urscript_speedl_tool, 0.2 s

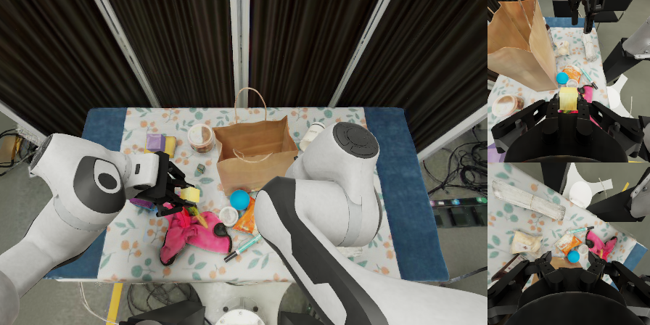R 72 668 165, -24 97 -6, -89 -24 -39, 80. L -155 675 196, 58 82 0, 0 0 -100, 29. Camera 879, -2 92 39, 100 2 0

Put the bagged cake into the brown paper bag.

speedl(in_tool([0.023, -0.124, 0.012, 0.50, 0.31, -0.45]), a=5) # right
rq_move(16) # right
speedl(in_tool([-0.098, -0.087, -0.058, 0.00, -0.43, 0.00]), a=5) # left
rq_move(199) # left
